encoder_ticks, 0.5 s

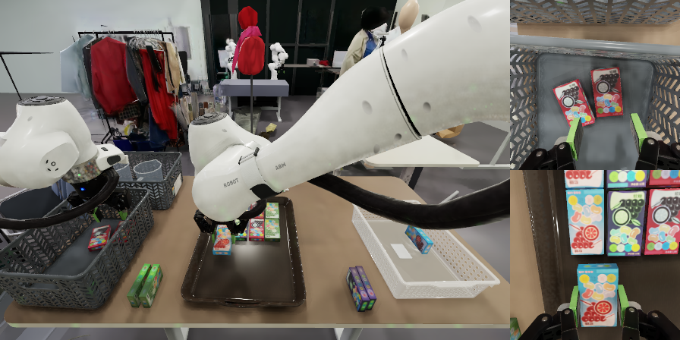R joints 30 22 23 -105 -17 129 65, 422 85 59, 8 0 -100, -3 -100 0, 45. L joints -4 -15 4 -148 6 145 -12, 469 411 89, 17 3 -98, 14 -99 0, 57. Camera -17 0 532, 86 0 -51, 1 -100 0
2393,2304,2304,855,1859,3512,2783,45,2000,1880,2098,360,2114,3694,1914,57

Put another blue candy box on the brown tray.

2409,2325,2301,884,1849,3501,2797,44,2003,1894,2101,356,2118,3714,1915,58
